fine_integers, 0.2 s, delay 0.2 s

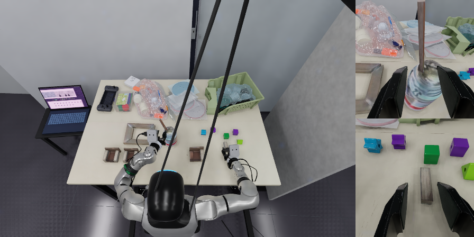R 345 -311 45, 90 10 -43, 11 -99 -1, 39. L 382 60 176, 93 -25 -28, -18 -95 25, 37. Camera -97 -40 1034, 55 1 -84, 0 -100 -1
34534,-31060,4477,-25974,-1308,-16413,3923,38197,6014,17602,22920,-17,16624,3700

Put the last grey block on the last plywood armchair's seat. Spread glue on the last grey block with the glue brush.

34581,-31658,4804,-26015,-933,-16566,4044,38195,6008,17604,22927,-13,16625,3752
